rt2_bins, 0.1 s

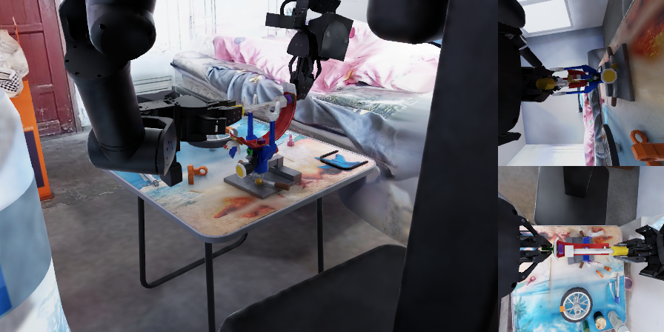R 338 -108 198, 1 24 -97, 100 -6 -1, 7. L 353 80 191, -5 -100 -2, 99 -5 10, 24. Camera -349 657 461, 69 -61 -40, -66 -75 0

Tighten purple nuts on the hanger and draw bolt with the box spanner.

0 128 128 128 128 128 128 255 129 128 128 130 159 128 255
